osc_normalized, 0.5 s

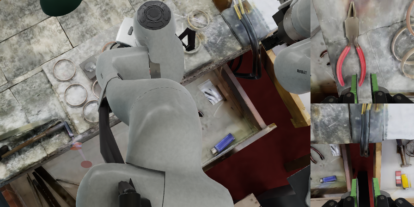R 384 -338 129, 18 0 -98, 0 -100 0, 24. L 501 -61 32, 1 -1 -100, 100 -7 1, 21. Camera 157 136 1275, 20 -11 -97, -49 -87 0

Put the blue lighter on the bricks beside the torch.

[0.000, 0.000, 0.000, 0.000, 0.000, 0.000, 0.46, -0.425, -0.138, -0.038, 0.060, 0.022, -0.442, 0.52]
